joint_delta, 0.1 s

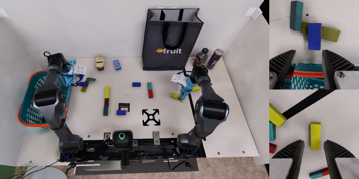R joints -12 94 -62 7 62 -76, 296 -318 59, 4 9 -99, -88 47 0, 42. L joints 9 109 -87 -8 65 106, 405 327 73, 15 -11 -98, -99 5 -15, 43. Camera -158 -3 931, 49 -3 -87, -3 -100 2

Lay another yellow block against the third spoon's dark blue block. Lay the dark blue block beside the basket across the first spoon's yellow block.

R498502506507495493501 L503499497491510509501
